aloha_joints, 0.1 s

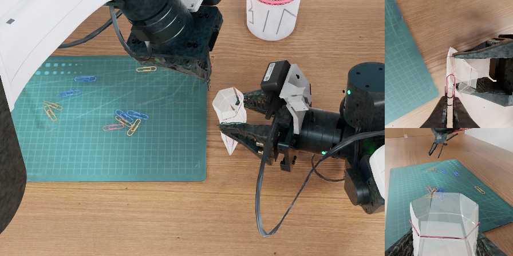R joints 13 123 40 63 -56 -15, 369 -16 70, 32 93 -19, 94 -33 -2, 48. L joints -23 117 105 -67 20 -5, 386 28 151, 3 -38 -93, -33 -88 35, 7. Camera -22 7 715, 50 5 -87, 4 -100 -3
[-0.406, 2.048, 1.841, -1.167, 0.342, -0.083, 0.07, 0.230, 2.143, 0.702, 1.106, -0.977, -0.260, 0.51]

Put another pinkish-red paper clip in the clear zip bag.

[-0.445, 2.068, 1.816, -1.159, 0.370, -0.101, 0.03, 0.230, 2.143, 0.702, 1.106, -0.977, -0.260, 0.46]
